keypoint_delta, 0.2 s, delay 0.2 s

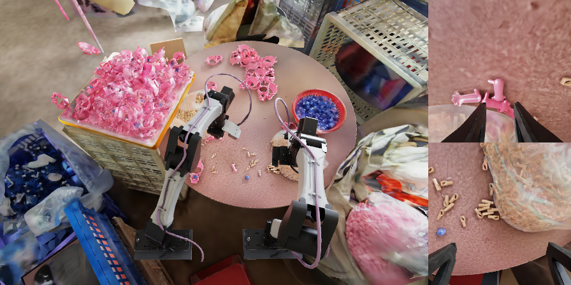R 255 836 364, 2 97 25, 100 1 -9, 89. L -5 930 535, 0 100 1, -32 0 -95, 27. Camera 975, -2 88 47, 100 2 0

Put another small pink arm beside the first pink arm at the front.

R500500500495500500504500500 L498506504497500490501502498
